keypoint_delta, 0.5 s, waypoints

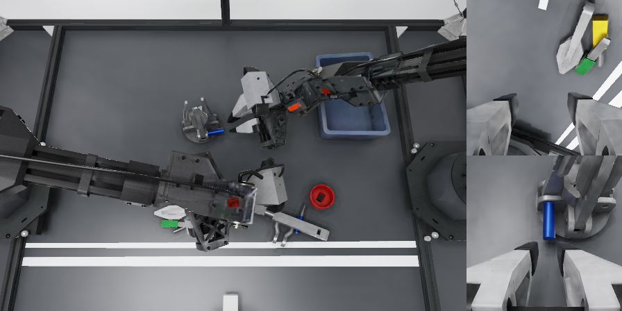R -7 654 267, -75 65 -9, -21 -10 97, 15. L -89 593 99, -45 88 18, 20 29 -94, 40. Camera 704, -1 96 29, 100 1 0

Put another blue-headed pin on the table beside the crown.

R500500500499499504501500496 L505544479478484475505512474
